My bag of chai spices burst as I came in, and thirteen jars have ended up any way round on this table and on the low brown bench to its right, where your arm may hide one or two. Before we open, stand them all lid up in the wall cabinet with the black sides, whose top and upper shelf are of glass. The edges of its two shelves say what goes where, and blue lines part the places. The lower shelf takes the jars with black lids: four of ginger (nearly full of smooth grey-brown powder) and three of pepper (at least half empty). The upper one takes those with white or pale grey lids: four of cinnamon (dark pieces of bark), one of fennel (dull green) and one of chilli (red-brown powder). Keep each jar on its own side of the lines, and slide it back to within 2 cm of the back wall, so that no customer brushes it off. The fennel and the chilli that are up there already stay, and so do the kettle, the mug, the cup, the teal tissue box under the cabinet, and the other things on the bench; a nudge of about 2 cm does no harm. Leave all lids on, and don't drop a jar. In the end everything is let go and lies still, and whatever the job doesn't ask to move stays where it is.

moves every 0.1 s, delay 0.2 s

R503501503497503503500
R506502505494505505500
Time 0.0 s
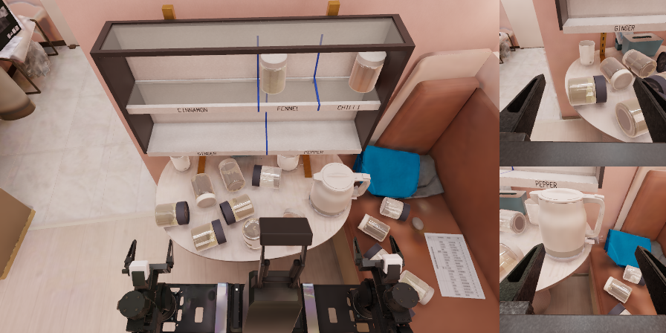C556 R587711331499503600600496501099 L425705328497498600600506503100

R511505509490509507500
R513506512488511510500
R516509514487513511500
R516511515488512511500
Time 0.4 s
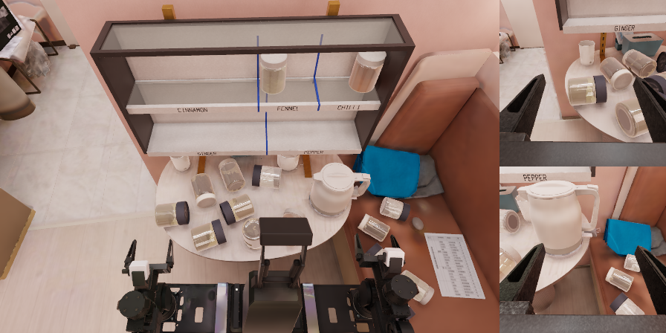C556 R590713334509516598599506490099 L425705328497498600600506503100

R517513516488512511500
R517515517488512511500
R519518518489513512500
R520519518490513512500
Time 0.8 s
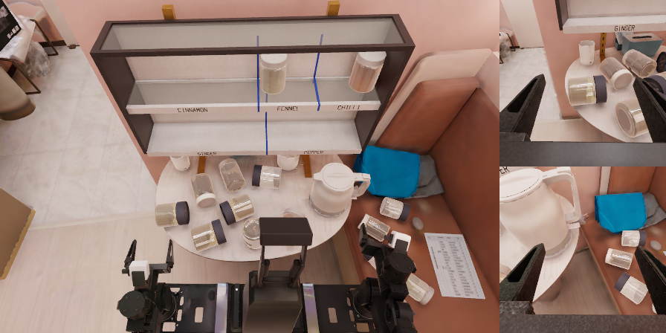C556 R597718342522536591593520470099 L425705328497498600600506503100

R521521516490512511500
R519521516491511511500
R522523517491513512500
R522525518491512513500
